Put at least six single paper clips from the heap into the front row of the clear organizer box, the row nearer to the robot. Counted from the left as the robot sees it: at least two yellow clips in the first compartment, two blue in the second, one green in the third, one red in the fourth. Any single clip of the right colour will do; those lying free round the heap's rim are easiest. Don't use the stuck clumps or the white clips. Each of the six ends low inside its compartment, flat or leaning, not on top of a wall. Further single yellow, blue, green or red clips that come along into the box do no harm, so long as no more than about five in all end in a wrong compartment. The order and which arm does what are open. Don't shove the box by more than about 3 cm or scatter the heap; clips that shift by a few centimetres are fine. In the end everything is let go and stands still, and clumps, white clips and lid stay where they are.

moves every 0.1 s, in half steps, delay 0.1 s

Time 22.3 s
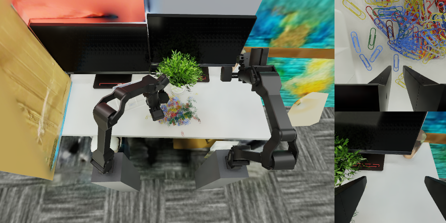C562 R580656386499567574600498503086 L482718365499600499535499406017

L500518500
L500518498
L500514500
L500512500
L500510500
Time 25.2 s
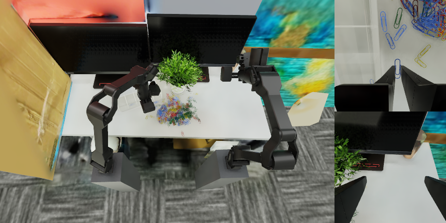C562 R580656386499567574600498503086 L462707375499600498535499406007

L400454528
L459478510
L494494500
hold
hold
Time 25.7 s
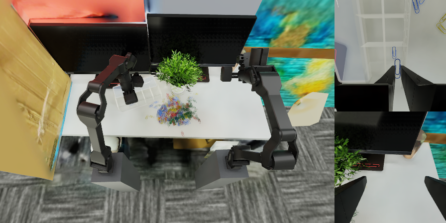C562 R580656386499567574600498503086 L450701379499600499534499406007

hold
L502510500
L502522500
L502530500
L502532500
L502528500
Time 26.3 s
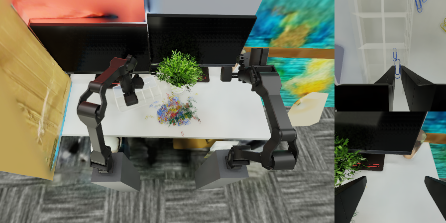C562 R580656386499567574600498503086 L450706379499600499534499406007

L502526498
L502524500
L502526500
L500526500
L500526498
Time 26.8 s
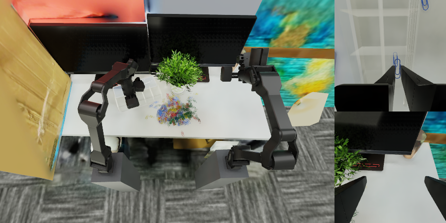C562 R580656386499567574600498503086 L450713379499600499534499406007

L500526498
L500518498
L500512500
L500506500500498500511
L500502498498498500511
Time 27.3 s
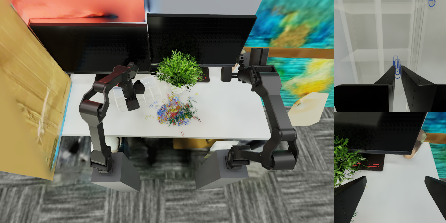C562 R580656386499567574600498503086 L450716379499600499534499406011

L500500498498500500506
hold
hold
hold
L500492498
L500480502
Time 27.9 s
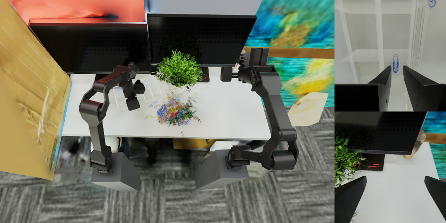C562 R580656386499567574600498503086 L450716378499600498535499406017

L500474500
L500472502
L500472500
L500472502
L498474500
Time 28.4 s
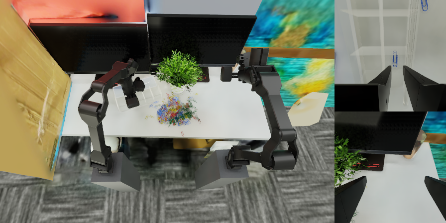C562 R580656386499567574600498503086 L450710379499600498535498406017

L500472500
L500472500
L500474500
L500472500
L500474500
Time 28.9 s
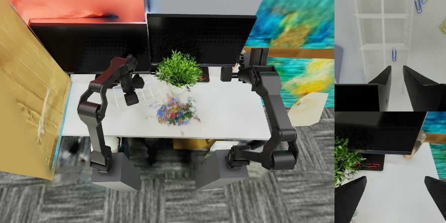C562 R580656386499567574600498503086 L450703379499600498535498406017

L500484500
L500494500
hold
hold
L520508493500510500500
L566528470500540500500
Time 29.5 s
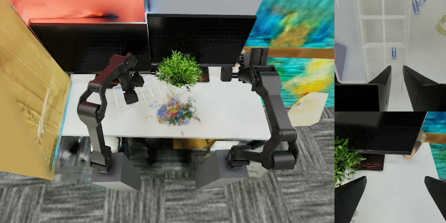C562 R580656386499567574600498503086 L451702378499600498533498406017

L614554436500572500500
L633568412500588500500
L614564406500582500500
L572542430502558500500
L528518470502524500500
